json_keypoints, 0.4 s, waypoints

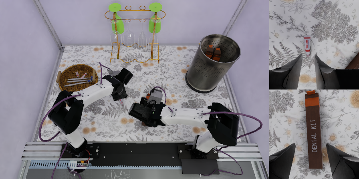R 206 -47 80, 75 -4 -66, -20 -96 -17, 61. L 290 106 59, 40 4 -91, 26 -96 8, 24. Camera -171 14 943, 50 1 -86, 1 -100 -1
{"right": {"points": [116.2, -41.6, 160.0, 214.2, -7.7, 87.2, 197.6, -86.1, 73.7]}, "left": {"points": [241.2, 101.6, 168.4, 295.4, 84.8, 60.3, 283.7, 127.6, 56.9]}}

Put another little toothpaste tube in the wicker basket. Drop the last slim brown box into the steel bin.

{"right": {"points": [113.8, -25.6, 106.0, 204.8, -1.4, 21.2, 191.2, -82.1, 23.1]}, "left": {"points": [252.6, 92.6, 129.8, 296.0, 85.3, 15.9, 281.6, 128.4, 16.7]}}
